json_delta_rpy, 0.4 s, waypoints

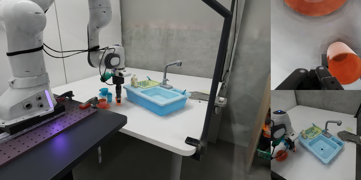R 470 -63 35, -1 0 -100, 82 57 -1, 41. Camera -314 -653 454, 81 48 -34, 51 -86 0

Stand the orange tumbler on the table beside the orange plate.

{"arm": {"position": {"x": -1.3, "y": 1.4, "z": 2.1}, "rotation": {"roll": 0.0, "pitch": 0.0, "yaw": -0.4}, "grip": 0.71}}
